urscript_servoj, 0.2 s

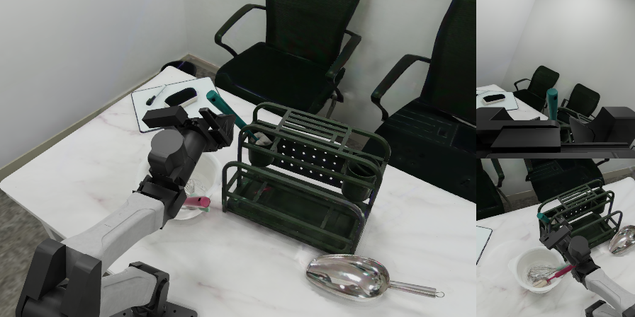R joints -6 51 28 34 -3 -27, 348 -45 285, 98 -4 18, -12 -88 46, 63. Camera -293 -296 879, 66 22 -72, 31 -95 0
servoj([-0.0961, 0.8927, 0.4837, 0.5869, -0.0559, -0.4746])
rq_move(38)

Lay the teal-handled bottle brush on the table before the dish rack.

servoj([-0.0800, 1.0891, 0.5731, 0.6664, -0.0464, -0.4767])
rq_move(56)
